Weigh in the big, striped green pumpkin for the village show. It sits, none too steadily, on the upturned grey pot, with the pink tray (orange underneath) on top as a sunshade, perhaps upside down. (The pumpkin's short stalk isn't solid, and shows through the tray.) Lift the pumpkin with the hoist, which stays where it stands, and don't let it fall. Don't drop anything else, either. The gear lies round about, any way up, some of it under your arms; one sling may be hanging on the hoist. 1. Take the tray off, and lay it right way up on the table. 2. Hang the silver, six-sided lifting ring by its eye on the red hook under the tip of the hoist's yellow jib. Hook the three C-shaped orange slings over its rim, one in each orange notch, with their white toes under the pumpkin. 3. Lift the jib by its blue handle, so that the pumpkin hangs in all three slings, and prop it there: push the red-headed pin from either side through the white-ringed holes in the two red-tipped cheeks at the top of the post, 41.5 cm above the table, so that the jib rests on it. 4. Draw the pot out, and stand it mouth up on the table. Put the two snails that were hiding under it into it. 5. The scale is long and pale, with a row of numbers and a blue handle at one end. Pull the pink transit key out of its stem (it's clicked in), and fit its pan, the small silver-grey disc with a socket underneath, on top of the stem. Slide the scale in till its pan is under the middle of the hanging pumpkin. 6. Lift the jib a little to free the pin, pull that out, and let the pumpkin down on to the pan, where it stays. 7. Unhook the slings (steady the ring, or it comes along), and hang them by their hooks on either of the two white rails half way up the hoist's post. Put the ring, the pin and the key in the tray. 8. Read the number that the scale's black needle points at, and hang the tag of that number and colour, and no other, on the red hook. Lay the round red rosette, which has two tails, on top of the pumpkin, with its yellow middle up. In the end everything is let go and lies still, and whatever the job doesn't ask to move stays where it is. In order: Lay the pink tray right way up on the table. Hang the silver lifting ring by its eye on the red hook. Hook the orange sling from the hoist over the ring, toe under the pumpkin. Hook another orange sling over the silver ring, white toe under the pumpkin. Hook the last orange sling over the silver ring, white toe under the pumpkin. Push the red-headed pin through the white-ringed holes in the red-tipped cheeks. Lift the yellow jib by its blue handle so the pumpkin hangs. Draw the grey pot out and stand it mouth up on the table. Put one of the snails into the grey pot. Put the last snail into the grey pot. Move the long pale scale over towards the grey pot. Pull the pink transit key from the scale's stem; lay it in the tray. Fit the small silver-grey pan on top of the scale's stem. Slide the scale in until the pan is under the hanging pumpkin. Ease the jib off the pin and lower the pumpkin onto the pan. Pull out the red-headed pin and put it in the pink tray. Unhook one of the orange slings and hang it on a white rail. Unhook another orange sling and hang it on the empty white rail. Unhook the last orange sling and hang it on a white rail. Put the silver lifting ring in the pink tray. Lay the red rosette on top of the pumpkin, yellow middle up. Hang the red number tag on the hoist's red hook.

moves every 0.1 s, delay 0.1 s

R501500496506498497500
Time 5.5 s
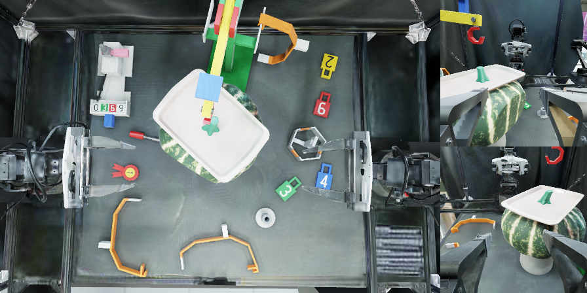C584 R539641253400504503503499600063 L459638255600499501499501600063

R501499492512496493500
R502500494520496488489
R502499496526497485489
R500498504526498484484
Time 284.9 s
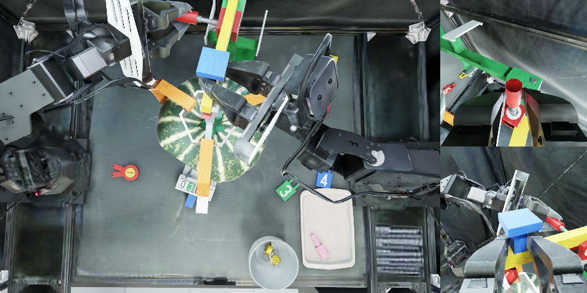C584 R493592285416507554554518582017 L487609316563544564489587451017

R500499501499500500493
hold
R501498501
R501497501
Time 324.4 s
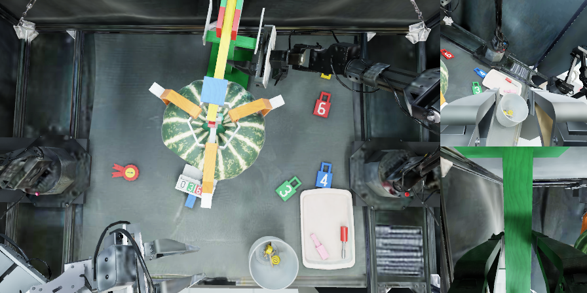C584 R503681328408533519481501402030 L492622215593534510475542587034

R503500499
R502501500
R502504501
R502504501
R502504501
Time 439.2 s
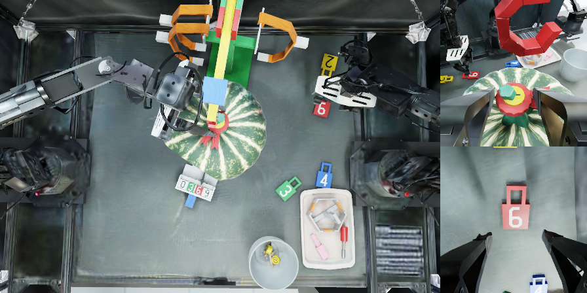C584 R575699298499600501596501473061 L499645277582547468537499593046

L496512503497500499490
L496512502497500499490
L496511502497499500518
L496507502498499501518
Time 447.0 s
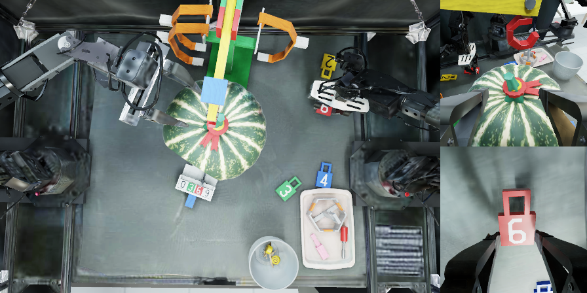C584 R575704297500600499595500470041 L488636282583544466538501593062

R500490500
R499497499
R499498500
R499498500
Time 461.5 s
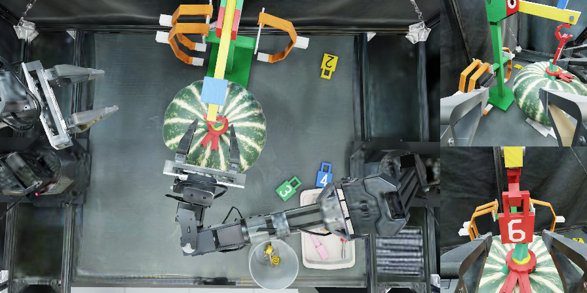C584 R496637276518502598598503482061 L449629291589527536463500593062

R491509463
R493497463498494498500
R494486462495490498500
R497478466489480494500
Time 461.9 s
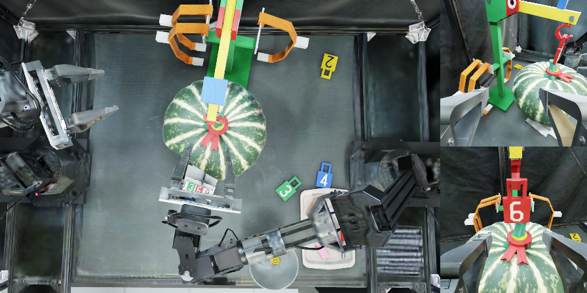C584 R494638264515502599599501485061 L449629291589527536463500593062

R501471472484473491500
R508469487480469487500
R513473498479468485500
R522479513479468485500
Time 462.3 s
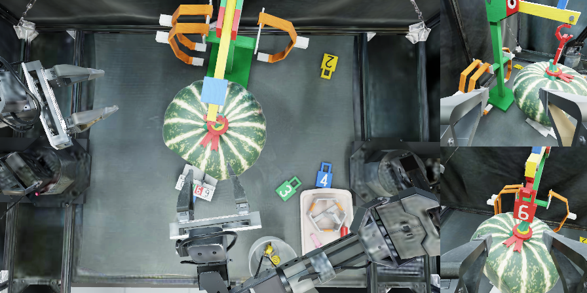C584 R495627255483523596597488520061 L449629291589527536463500593062

R528483522479468486500
R540488529481467488500
R548493533483465490500
R556505523488462495500
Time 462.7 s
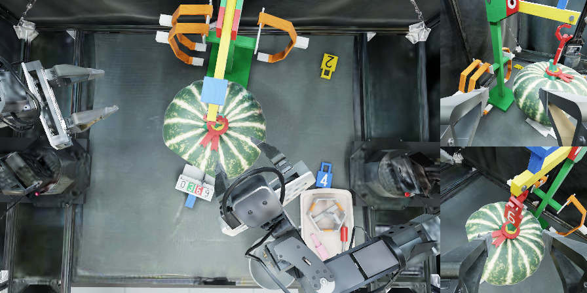C584 R505619261457547577581483556061 L449629291589527536463500593062

R560515514491462500500
R559529493494461506500
R556537479495462510500
R546538465496466514500
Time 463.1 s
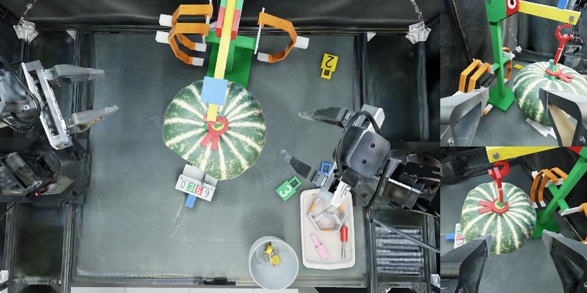C584 R531620267424552538539491592061 L449629291589527536463500593062

R539534460495470518500
R527525463495477517500
R518516471494484516500
R506512484494492508500
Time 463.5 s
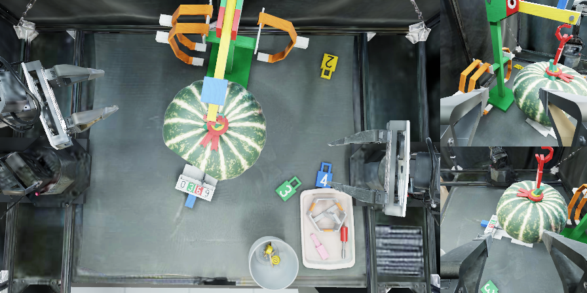C584 R547626254405531506504495600061 L449629291589527536463500593062

R497511493494498501500
R492512498496500497500
R491512498498500496500
R491513498498499496500
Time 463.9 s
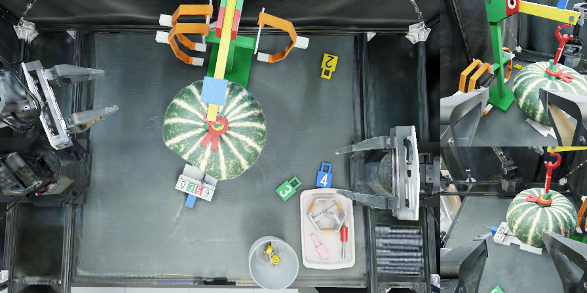C584 R550626252403524501501498600061 L449629291589527536463500593062

R491513498498499496500
R491512499498500496500
R491512500498500495500
R491512499498500495500
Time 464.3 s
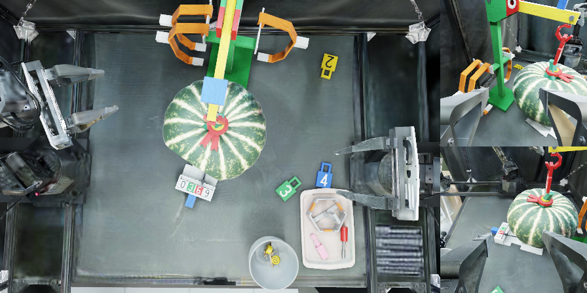C584 R550627251403523500500498600061 L449629291589527536463500593062

R491511499498500495500
R491511499498500495500
R491511499498500495500
R491511499498499496500
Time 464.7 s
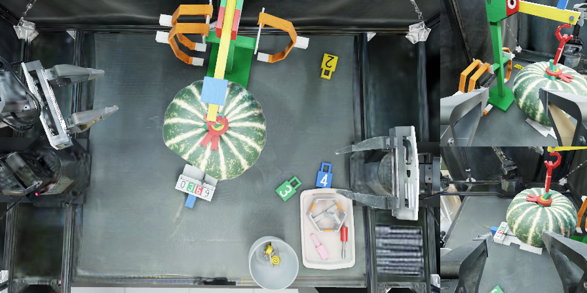C584 R550627252403524501501498600061 L449629291589527536463500593062

R491510498498499496500
R490511499498500496500
R491511500498500496500
R491512499498500495500
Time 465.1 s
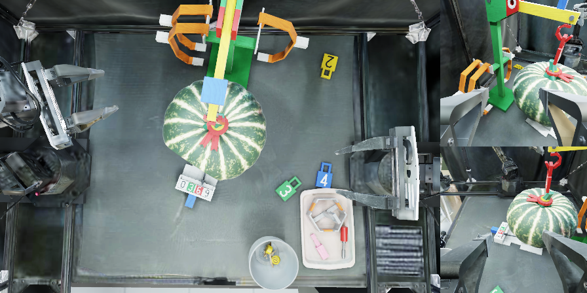C584 R550627251403524500500498600061 L449629291589527536463500593062

R491512499498500495500
R491512499498500495500
R491511498498500495500
R491512498498499495500
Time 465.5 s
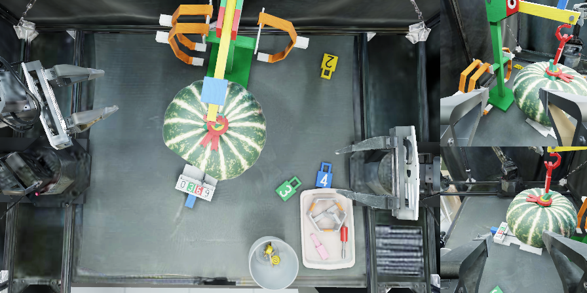C584 R550627252403524501501498600061 L449629291589527536463500593062

R491511498499499496500
R490511499498500495500
R491511500498500495500
R491511499498500496500
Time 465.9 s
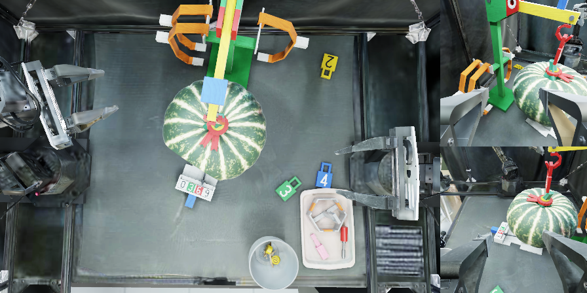C584 R550627251403524501500498600061 L449629291589527536463500593062

R490511499498500496500
R490511499498500496500
R491512499498500495500
R491512498498499495500
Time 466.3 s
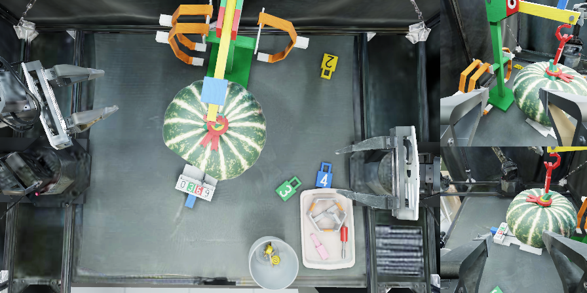C584 R550627252403523501501498600061 L449629291589527536463500593062

R491512498498499495500
R491511499498500495500
R491511500498500495500
R490511499498500495500
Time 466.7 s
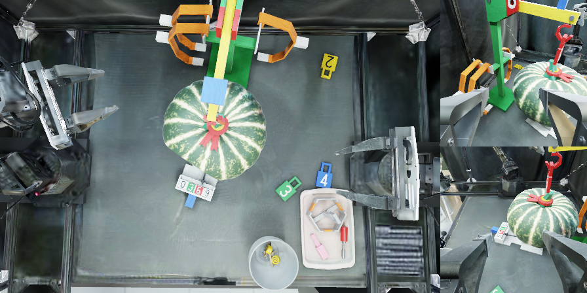C584 R550627251403524500500498600061 L449629291589527536463500593062

R491511499498500496500
R491510499498500496500
R490511499499500495500
R490511499498499495500
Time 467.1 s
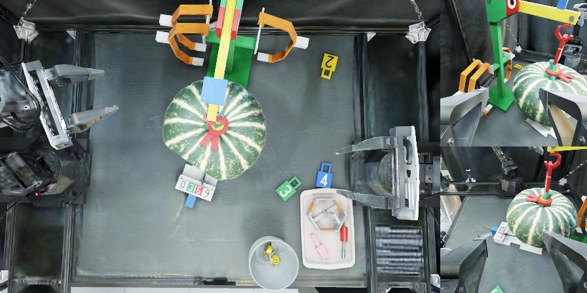C584 R550627252403524501501498600061 L449629291589527536463500593062

R491511498498499496500
R491510499498500496500
R490511499498500495500
R491511499498500495500
